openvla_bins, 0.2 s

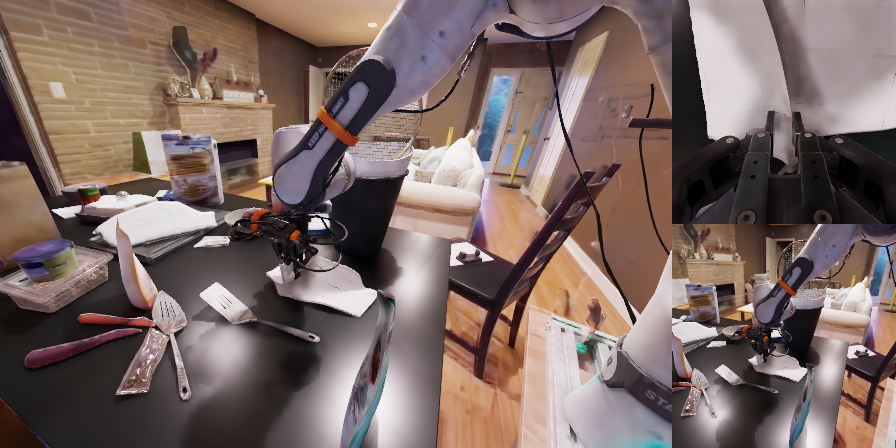R -108 123 651, -5 91 40, 86 24 -45, 18. Camera 431, 4 -91 -41

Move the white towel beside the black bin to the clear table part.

129 126 127 128 130 129 168
